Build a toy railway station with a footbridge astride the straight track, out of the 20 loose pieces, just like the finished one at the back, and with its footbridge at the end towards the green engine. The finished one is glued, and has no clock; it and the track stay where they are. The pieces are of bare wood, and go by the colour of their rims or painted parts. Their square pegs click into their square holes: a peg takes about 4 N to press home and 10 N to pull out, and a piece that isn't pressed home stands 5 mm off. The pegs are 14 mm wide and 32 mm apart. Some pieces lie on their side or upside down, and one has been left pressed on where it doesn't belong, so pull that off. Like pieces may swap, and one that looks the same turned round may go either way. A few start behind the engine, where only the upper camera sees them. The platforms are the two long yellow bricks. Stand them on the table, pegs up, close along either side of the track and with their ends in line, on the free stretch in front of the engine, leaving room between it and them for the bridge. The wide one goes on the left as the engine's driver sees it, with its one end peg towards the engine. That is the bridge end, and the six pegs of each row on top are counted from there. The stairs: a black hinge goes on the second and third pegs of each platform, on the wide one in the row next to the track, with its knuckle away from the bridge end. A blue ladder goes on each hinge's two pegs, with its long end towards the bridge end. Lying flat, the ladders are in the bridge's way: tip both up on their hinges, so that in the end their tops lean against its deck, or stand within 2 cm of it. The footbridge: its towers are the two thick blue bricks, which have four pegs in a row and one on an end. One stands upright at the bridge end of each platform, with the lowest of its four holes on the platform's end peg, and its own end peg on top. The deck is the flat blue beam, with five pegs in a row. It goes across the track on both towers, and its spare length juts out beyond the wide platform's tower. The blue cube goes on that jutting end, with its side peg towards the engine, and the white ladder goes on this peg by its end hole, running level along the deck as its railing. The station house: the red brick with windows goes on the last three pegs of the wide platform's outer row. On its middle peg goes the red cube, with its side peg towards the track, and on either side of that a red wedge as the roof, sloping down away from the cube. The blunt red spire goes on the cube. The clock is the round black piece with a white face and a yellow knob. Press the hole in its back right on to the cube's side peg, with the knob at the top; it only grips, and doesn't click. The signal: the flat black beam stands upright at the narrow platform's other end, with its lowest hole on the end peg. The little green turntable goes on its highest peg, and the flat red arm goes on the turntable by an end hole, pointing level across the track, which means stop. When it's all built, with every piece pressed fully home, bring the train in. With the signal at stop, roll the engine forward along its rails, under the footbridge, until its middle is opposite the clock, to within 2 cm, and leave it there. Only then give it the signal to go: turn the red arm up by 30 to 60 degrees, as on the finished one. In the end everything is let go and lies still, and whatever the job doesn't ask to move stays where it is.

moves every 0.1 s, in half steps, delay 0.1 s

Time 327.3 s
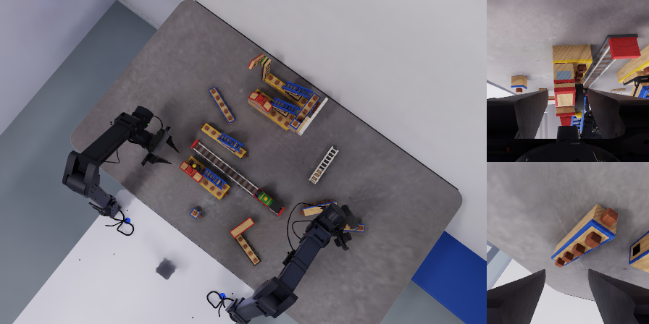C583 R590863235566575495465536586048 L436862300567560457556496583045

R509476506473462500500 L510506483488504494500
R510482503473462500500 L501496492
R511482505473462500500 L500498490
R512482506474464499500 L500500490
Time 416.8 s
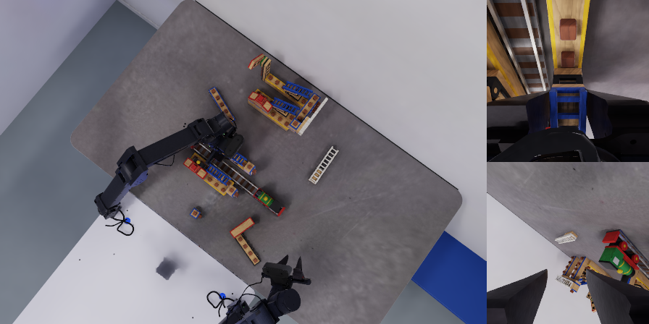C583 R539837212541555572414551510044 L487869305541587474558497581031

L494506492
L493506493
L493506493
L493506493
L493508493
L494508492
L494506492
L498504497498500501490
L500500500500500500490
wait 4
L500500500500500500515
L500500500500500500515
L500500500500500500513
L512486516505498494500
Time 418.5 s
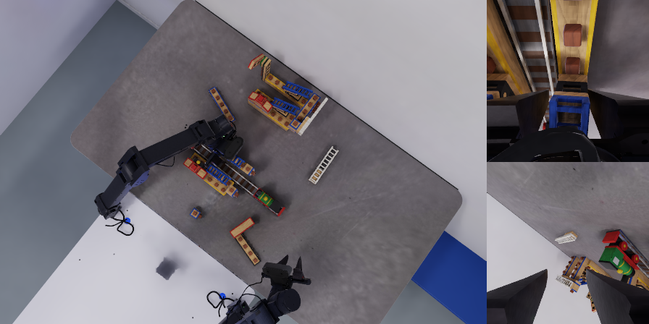C583 R539837212541555572414551510044 L485872301537588471559502581044

L516480523507498490500
L515482521507498490500
L512486516507498493500
L507486510504498495500
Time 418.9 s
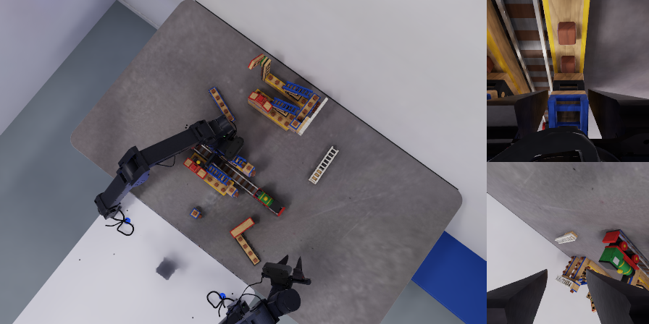C583 R539837212541555572414551510044 L486872302538588472559501581045

L503486508
L497480510
L491470509
L490464507
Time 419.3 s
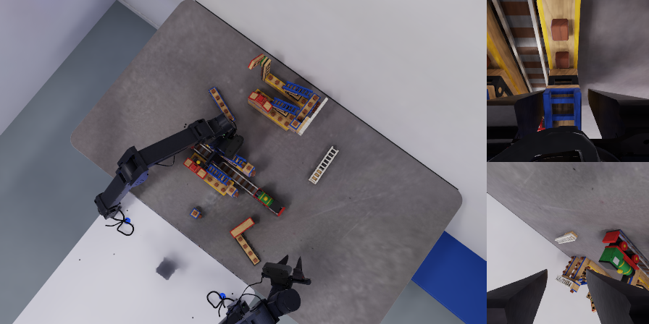C583 R539837212541555572414551510044 L487869304540588473558499582045

L490462507
L493470510498502501500
L495476514498502504500
L496490508
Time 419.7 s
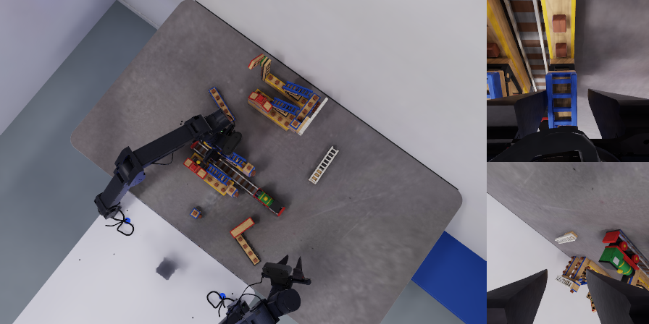C583 R539837212541555572414551510044 L486862306540588473557499582045

L496504501
L497508500
L500506503
L501506502
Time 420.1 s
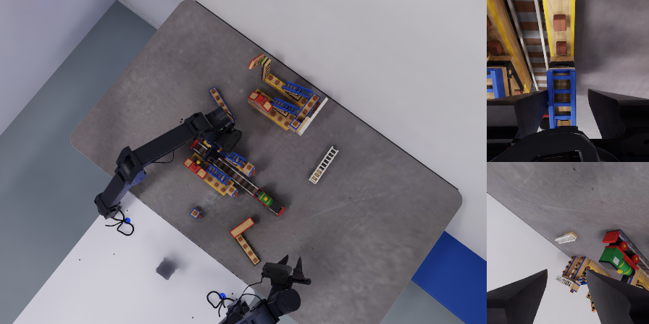C583 R539837212541555572414551510044 L485861306539588472558501582045

L501506502
L500504503
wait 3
L501516494
L502528489500498500500
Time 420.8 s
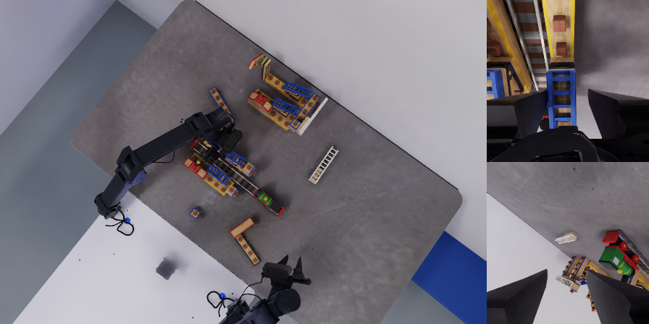C583 R539837212541555572414551510044 L485862306538588472558501581045

L501530484
L503514488502496499500
L506506491
L507504493
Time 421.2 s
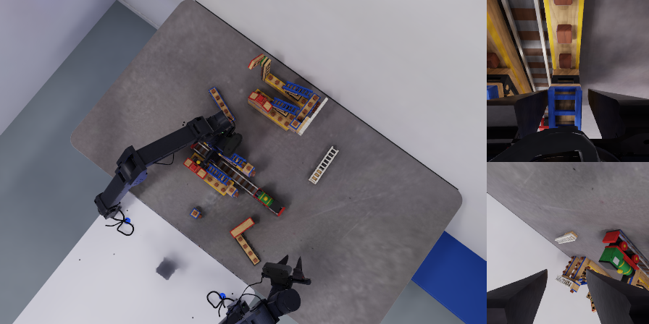C583 R539837212541555572414551510044 L485868304538588472557501582045

L506508491
L505510489
L505512489
L503514490
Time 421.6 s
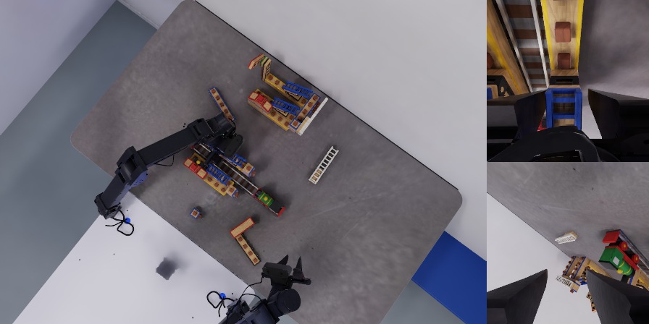C583 R539837212541555572414551510044 L486870304539588473557500582045

L501510492
L500506493498500501460
L500502493497500500460
L501502494497500500469
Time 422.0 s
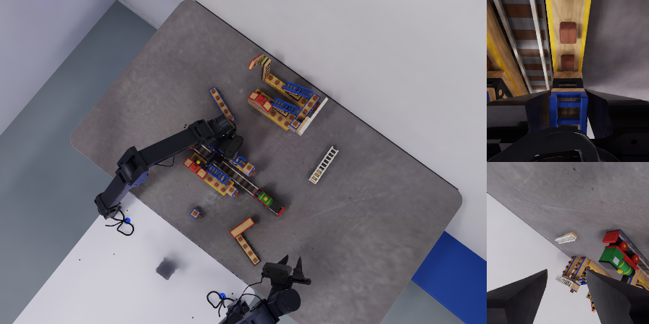C583 R539837212541555572414551510044 L486871303539588473557500582032

L501502494498500501470
L501502494498500501470
L499502496498500501470
L499502496
L499502496
L500502497
L500500497
L499500496
L500502497
L503494498499500498490
L506488498499500496490
L503488498499504496490
L502490496499506496490
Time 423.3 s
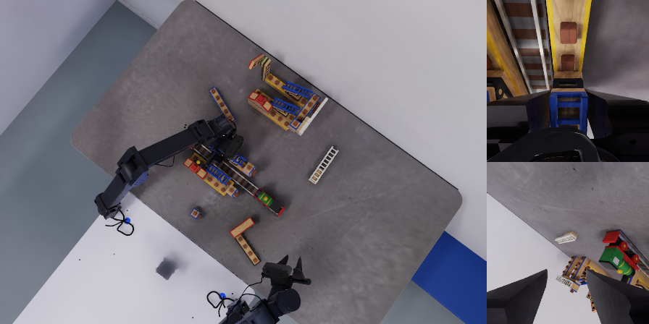C583 R539837212542555572414551510044 L486871303539588473557500582031

L504490495498506497490
L504490495
L500494497
L498500497499502498490
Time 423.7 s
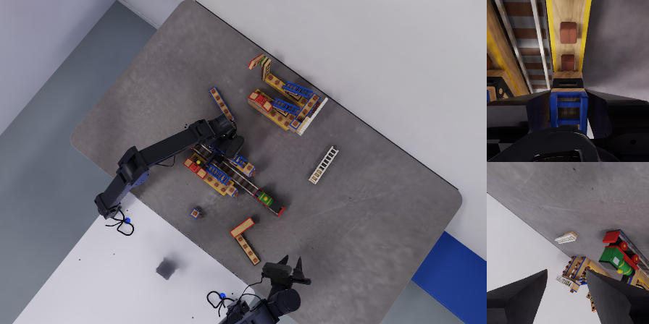C583 R539837212542555572414551510044 L487871303538588472557501582031

L498502497
hold
hold
hold
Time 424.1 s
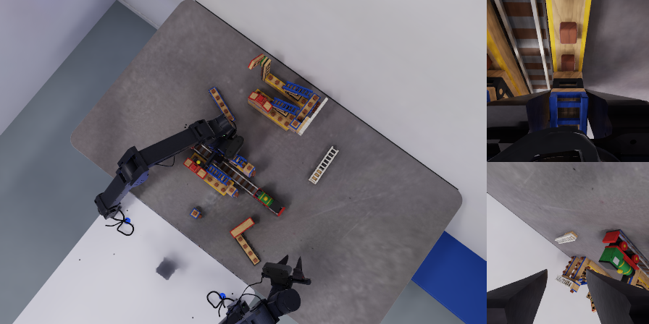C583 R539837212542555572414551510044 L487871303539588472557500582031

hold
L500494497
L503488498499502498490
L501488494
L497490492
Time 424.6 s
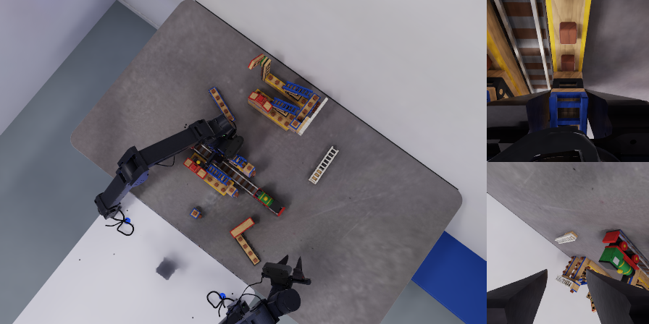C583 R539837212542555572414551510044 L487871303539588472558500582031

L498490494
L499490496
L498494497
L495500496498500501490
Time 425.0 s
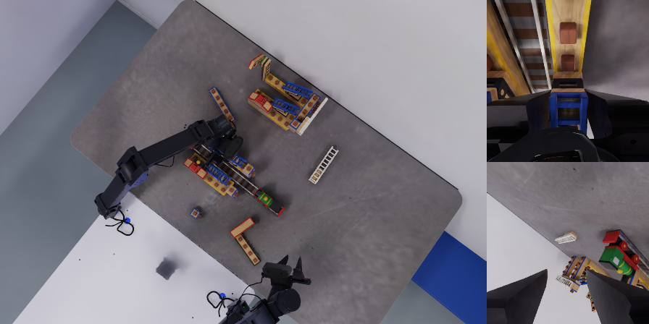C583 R539837212542555572414551510044 L486871303539588472558500581031

L495502496
L495502496
L495500496
L495500496
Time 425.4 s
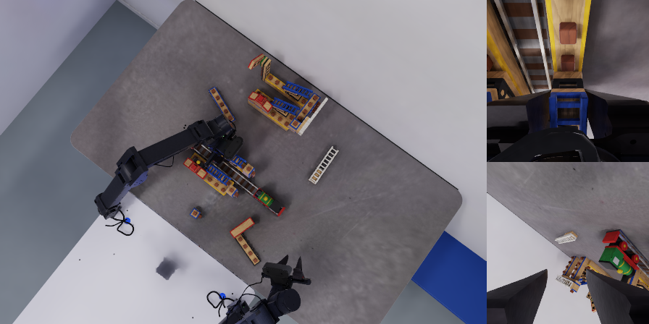C583 R539837212542555572414551510044 L486871303540588472558499581031

L495502496
L495500496
L495500496
L495502496
L496502498
L496500498
L496500498
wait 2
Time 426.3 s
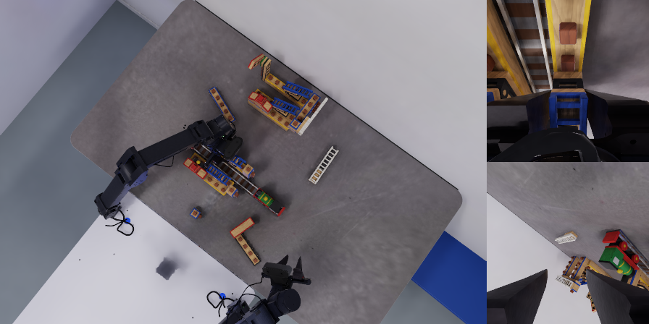C583 R539837212542555572414551510044 L486871302539587472559500581031

hold
hold
hold
L503494500
L506488501500500497490
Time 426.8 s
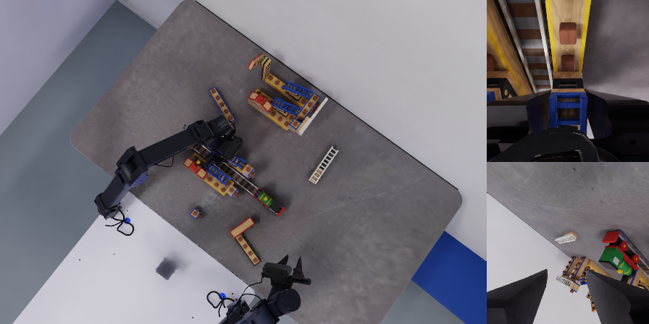C583 R539837212542555572414551510044 L486871302539587471558501581031

L505488504
L504490505502498496490
L505490504
L505490504
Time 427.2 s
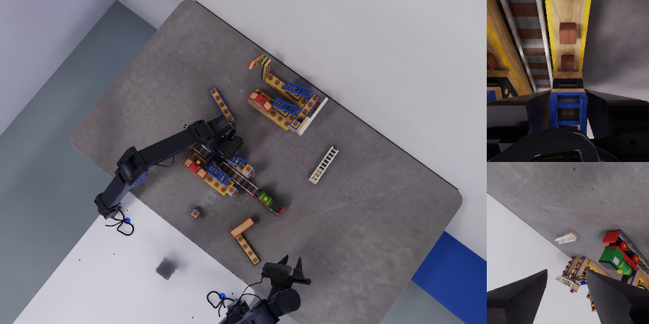C583 R539837212542555572414551510044 L486871302539588471558501581031

L502496503503500498490
L501502504
L500504503503500500490
L501502504
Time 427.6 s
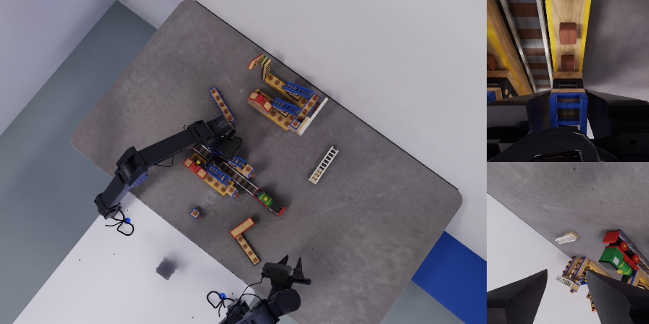C583 R539837212542555572414551510044 L486871302539587471558501581031

L501502504
L500502503
L500502503
L501502504
L501502504
L500502503
L500502503
L501502504
L500502503
L500502503
hold
L502494503
L505488504502500496490
L505488504
L505490506
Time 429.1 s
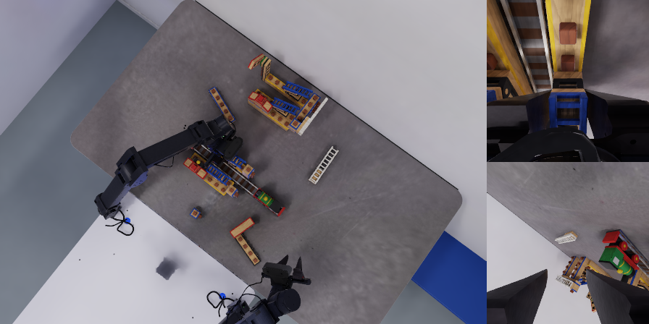C583 R539837212542555572414551510044 L486871302538588472558501581031

L505490506
L505490506
L502496506500498497490
L500502507500498500490
L499504506
L499502506
L500502507
L500502507
L500502507
L499502506
L499502506
L501500504
L501502504
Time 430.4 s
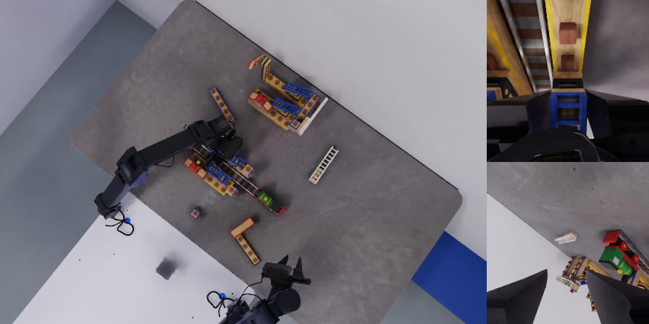C583 R539837212542555572414551510044 L486871302539588471558501581031

L500502503
L500500503
L501500504
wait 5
L502494503
L504488502500500497490
L504488502
L506490501
L506490498
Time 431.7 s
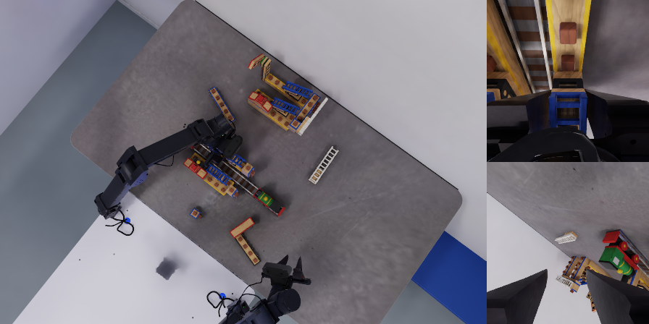C583 R539837212542555572414551510044 L485871303538588472557501582031

L506490495
L504496492
L501502492499502498490
L503504493
L503502493
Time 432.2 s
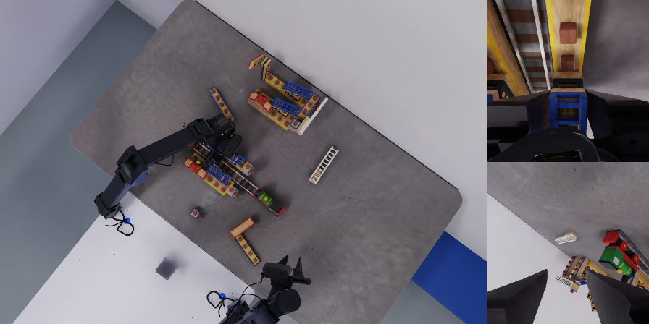C583 R539837212542555572414551510044 L485871304539588472557501582031

L503502493
L503502493
L503502493
L503502493
L503502493
L503502493
L503500493
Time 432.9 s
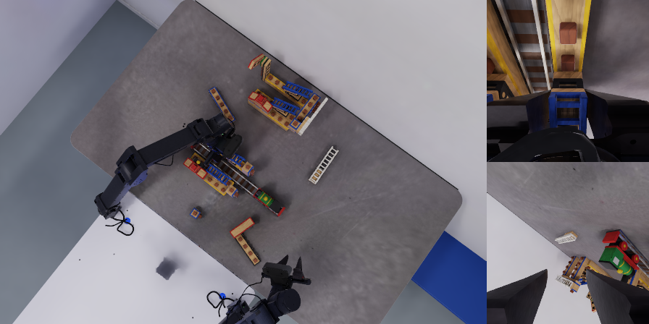C583 R539837212542555572414551510044 L485871304539588472557500582031

L503500493
L503500493
L502500496
hold
L504492499
L506482501499500496490
L506484495
L508484487
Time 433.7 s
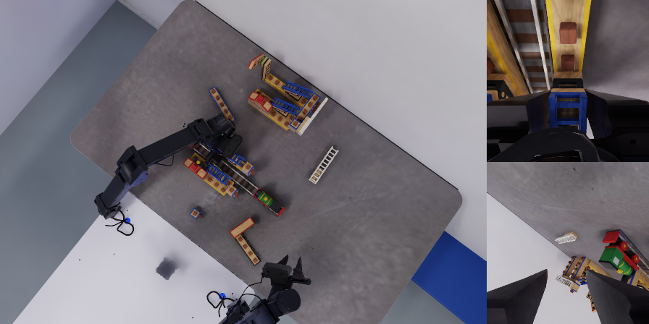C583 R539837212542555572414551510044 L485871304539588473557500582031

L507484490
L507486493
L505486494
L505486494
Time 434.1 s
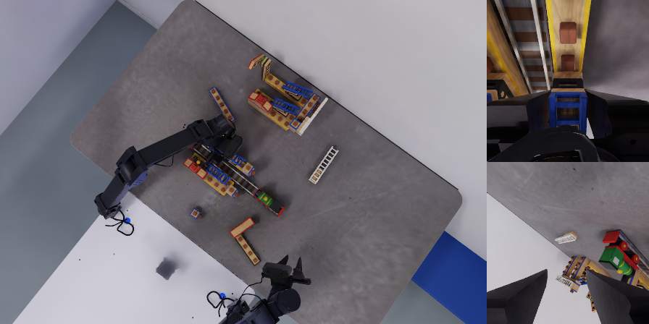C583 R539837212542555572414551510044 L486871303539588473557499582031

L505486494
L504486495
L504486495
L504488495
L502488499
L501488502
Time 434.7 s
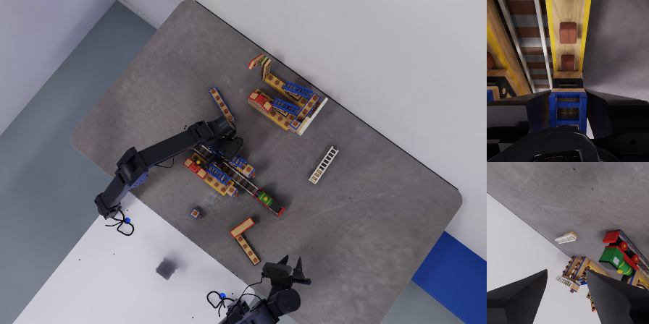C583 R539837212542555572414551510044 L486871302539588472558500581031

L501490502
L501494502
hold
hold
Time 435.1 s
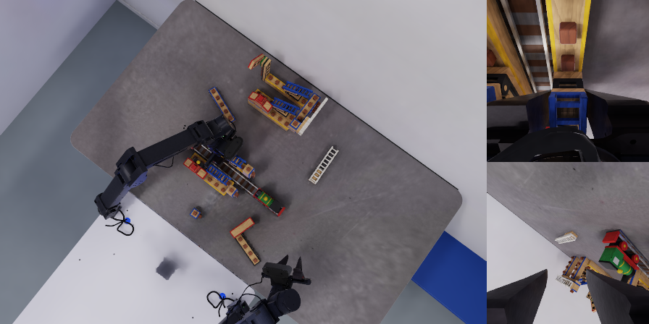C583 R539837212542555572414551510044 L486870302540587472558500582031

L498498501
L494500499
L496504501
L497508500
L497512500
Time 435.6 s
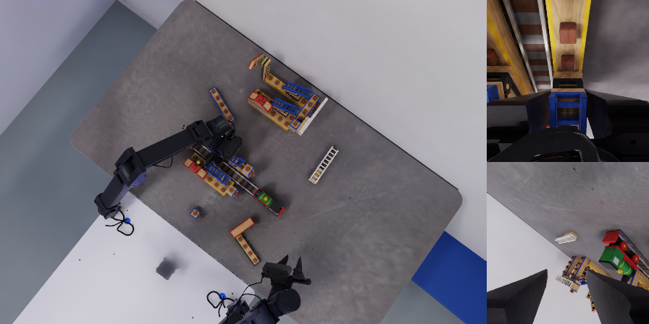C583 R539837212542555572414551510044 L486869302540587472558500582031

L496514501501502502490
L498512501
L500512500501500504490
L500512500
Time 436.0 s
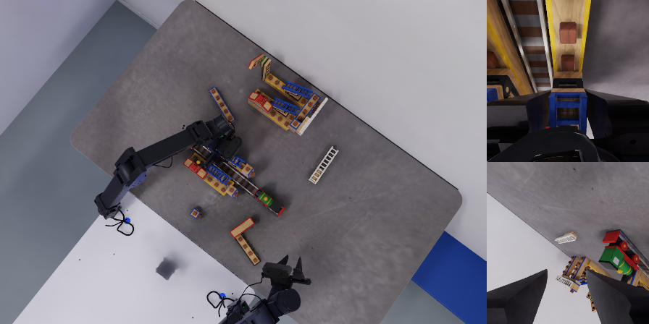C583 R539837212542555572414551510044 L486870302540587472558500582031

L498512501
L497514500
L497514500
L498510501
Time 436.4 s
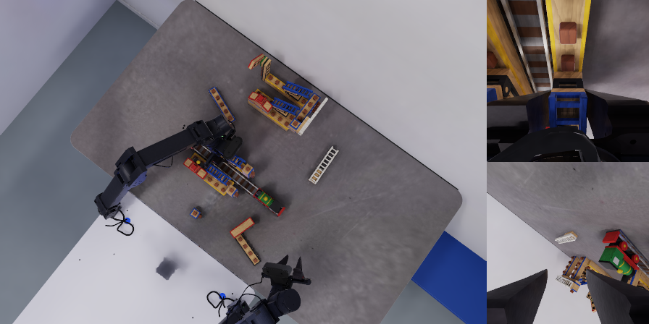C583 R539837212542555572414551510044 L486870302540587472558500582031

L500506500
L500506500
L498504501
hold
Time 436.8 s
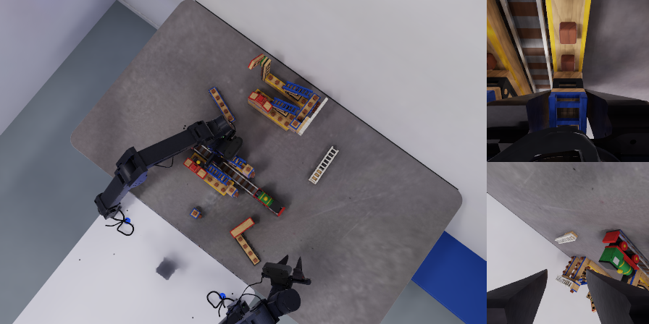C583 R539837212542555572414551510044 L486871302539588472558500582031

hold
hold
L498502501500500500515
L498502501500500500515
L500502500500500500513
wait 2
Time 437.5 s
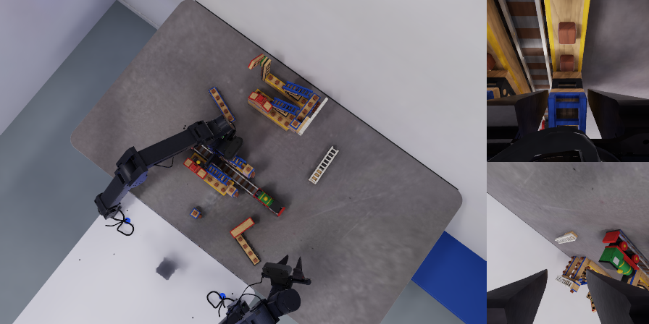C583 R539837212542555572414551510044 L486871302539588472558500582045

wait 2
L498498501
L498494501
L492472506
L485452511
L468432524500494493500
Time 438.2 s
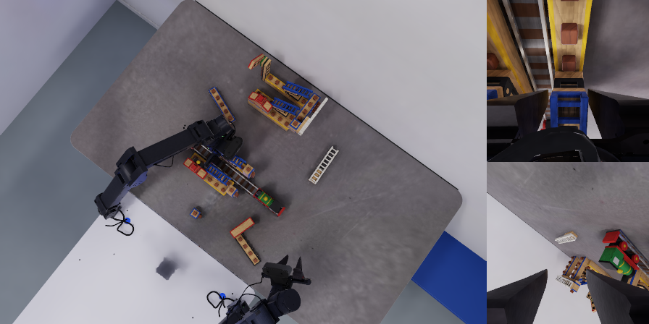C583 R539837212542555572414551510044 L485870302538588472558501582045

L456422532499490488500
L441418548501484482500
L431420558504482478500
L459442567519494486500
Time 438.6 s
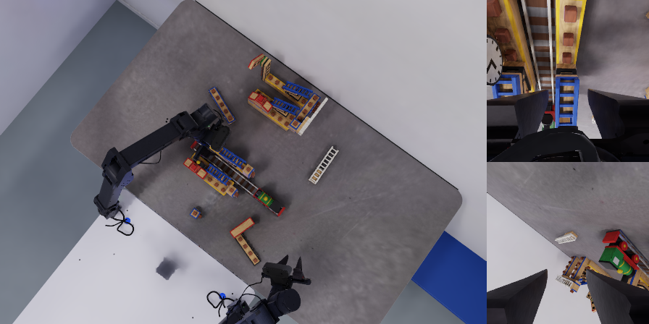C583 R539837212542555572414551510044 L476856310547585475551497586045

L492464567535506497500
L513496559540516511500
L518514556537518517500
L515532561536518523500
